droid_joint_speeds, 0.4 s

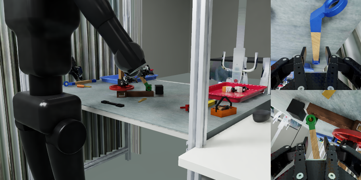R joints -17 -26 51 -98 -97 -10 -25, 438 -80 101, 80 44 -41, -59 68 -44, 39. L joints -72 45 -139 -51 -139 6 4, 466 497 46, 52 7 -85, -13 99 0, 44. Camera -503 -952 289, 71 68 -19, 69 -72 -1

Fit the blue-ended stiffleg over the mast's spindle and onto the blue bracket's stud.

[-0.03, 0.18, -0.22, -0.08, -0.26, 0.02, -0.82, 0.55, 0.00, 0.00, 0.00, 0.00, 0.00, 0.00, 0.00, 0.50]
